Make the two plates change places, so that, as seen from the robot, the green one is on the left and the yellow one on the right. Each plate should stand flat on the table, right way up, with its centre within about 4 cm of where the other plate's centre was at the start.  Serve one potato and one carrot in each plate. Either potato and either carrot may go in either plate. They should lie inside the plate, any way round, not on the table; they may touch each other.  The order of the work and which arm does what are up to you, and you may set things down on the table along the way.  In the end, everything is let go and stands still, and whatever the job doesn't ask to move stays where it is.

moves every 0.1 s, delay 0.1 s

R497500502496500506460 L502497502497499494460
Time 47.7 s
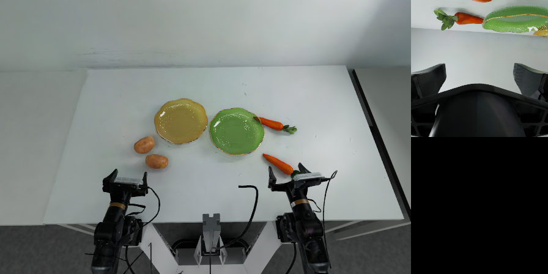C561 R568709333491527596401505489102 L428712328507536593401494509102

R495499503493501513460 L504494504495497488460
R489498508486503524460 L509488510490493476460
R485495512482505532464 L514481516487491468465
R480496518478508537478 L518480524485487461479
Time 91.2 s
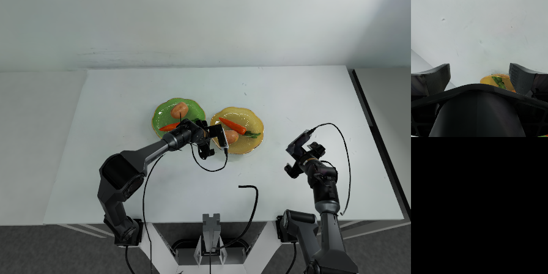C561 R582708341511579560430549448088 L492722363525592532473475593090

L425478479509486494500
L425479478509484494500
L423480478509483494500
L422480477509480495500
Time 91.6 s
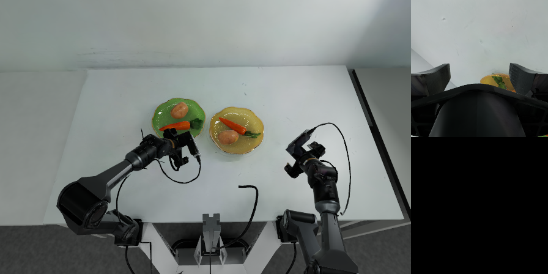C561 R582708341511579560430549448088 L466716353523588542456470585090

L423481476509478496500
L424482475508475497500
L424484474507472498500
L439488478506475499500
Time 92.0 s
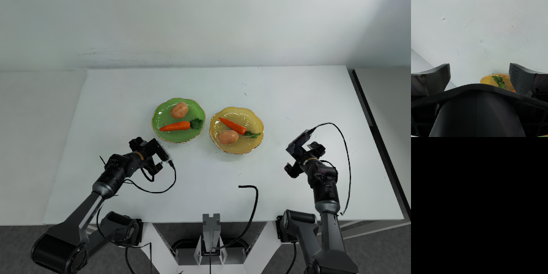C561 R582708341511579560430549448088 L440710344512582555433465566090

L453491483505480499500
L473494491503488500500
L487496496502494500500
L497497499
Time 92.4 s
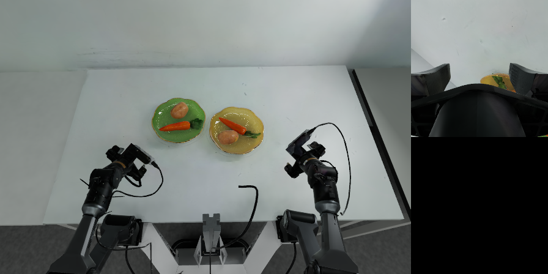C561 R582708341511579560430549448088 L428708340502580559423464552090

L498497500
L498497500
L498498500
L498497500
L498497501
L498497501
L498497501
L498497501
L498497501
L498497501
L498497501
L498497501
L499497501
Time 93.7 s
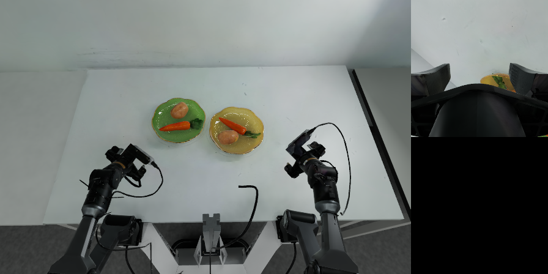C561 R582708341511579560430549448088 L428708340502580559422464552090

L499497501
L499498500
L499497501
L499498501
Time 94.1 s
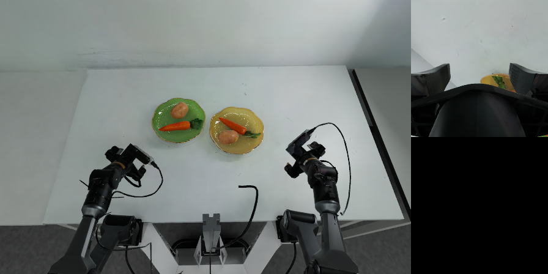C561 R582708341511579560430549448088 L428708340502580560422464551090

L500498501
L500498501
L500498501
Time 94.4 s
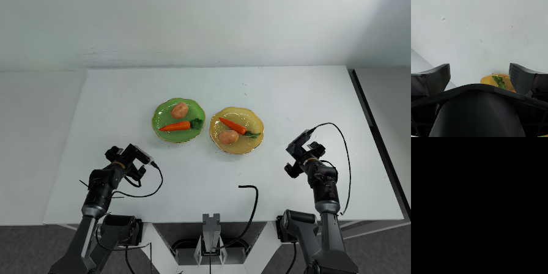C561 R582708341511579560430549448088 L428708340502580560422464551090

done
